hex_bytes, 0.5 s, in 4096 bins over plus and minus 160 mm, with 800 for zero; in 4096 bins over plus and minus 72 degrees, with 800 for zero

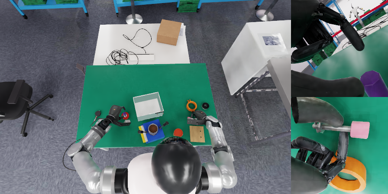R 373 1269 374, -37 93 -9, -15 3 99, 8, tips 35 139 90, 44 126 140, 30 99 79, 7 105 80, -18 110 73. L -197 1173 399, 7 95 29, -19 30 -93, 43, tips 83 -120 108, 92 -136 137, 48 -91 76, 27 -99 79, 11 -103 74. Camera 1287, -2 91 42, 100 2 0

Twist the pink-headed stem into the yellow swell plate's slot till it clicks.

7C981F89F802808803C438027E587F80583381C800800800800800800800800800800800800800800800862800800800800800800800800800800800800800800800
